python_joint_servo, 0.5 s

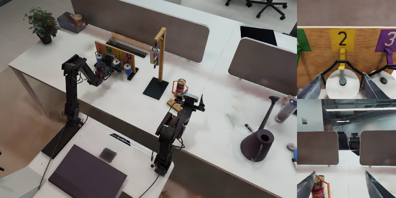R joints 1 86 19 82 -5 2, 392 -290 231, 97 8 22, 9 -100 -1, 83. L joints -1 108 37 67 -5 0, 480 307 124, 99 6 -12, 7 -100 0, 65. Camera -399 -448 1189, 53 30 -80, 49 -87 0
right.servo_j([0.010, 1.496, 0.325, 1.432, -0.086, 0.032])
right.gripper.move(0.083)
left.servo_j([-0.019, 1.879, 0.639, 1.163, -0.095, 0.002])
left.gripper.move(0.065)

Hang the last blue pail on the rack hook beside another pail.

right.gripper.move(0.085)
left.servo_j([-0.015, 1.956, 0.668, 1.204, -0.088, 0.010])
left.gripper.move(0.024)
